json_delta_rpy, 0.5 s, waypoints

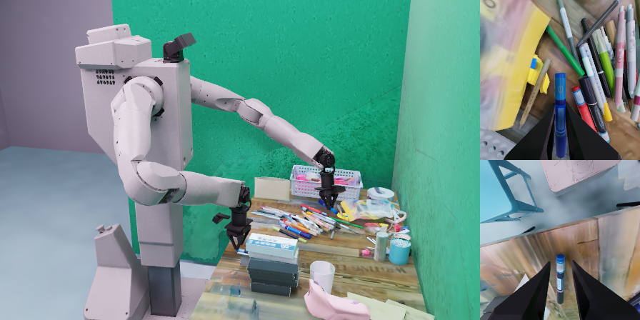R 385 -246 34, -2 -1 -100, 35 94 -2, 36. L 742 121 34, 13 -25 -96, -86 -50 1, 16. Base. Head 0 60. Camera 586 -1674 898, -13 93 -34, 99 14 0

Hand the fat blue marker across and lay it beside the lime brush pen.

{"right": {"position": {"x": 34.0, "y": 43.3, "z": 56.0}, "rotation": {"roll": 13.9, "pitch": -13.3, "yaw": 1.1}, "grip": 0.42}, "left": {"position": {"x": -24.5, "y": -41.4, "z": 76.7}, "rotation": {"roll": -14.0, "pitch": 2.1, "yaw": 4.7}, "grip": 0.09}}
